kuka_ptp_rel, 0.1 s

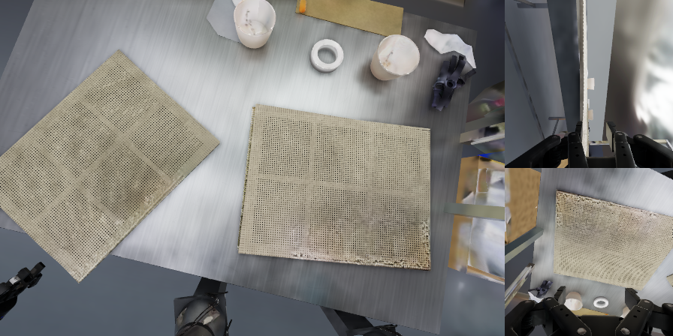R joints 44 -127 110 -95 -71 -41, 372 -228 423, 47 13 -87, -29 96 -2, 88. L joints 165 -29 68 -39 -147 -90, 73 812 25, 85 -52 0, -1 0 100, 38. Camera 435 231 686, 12 -2 -99, 20 -98 4

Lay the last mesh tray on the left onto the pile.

L: PTP_REL {A1 -0.22, A2 0.00, A3 0.47, A4 -0.49, A5 -0.18, A6 0.01}
L: GRIP(38.4)
